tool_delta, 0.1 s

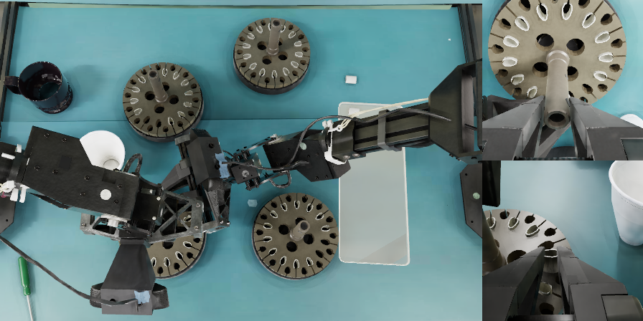R -123 739 148, -91 34 -26, -27 0 96, 8. L -120 688 101, -1 100 1, -100 -1 2, 16. Camera 797, 1 96 28, 100 -1 0

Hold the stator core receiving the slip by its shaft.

R498499502500500500492 L500500500500500500484
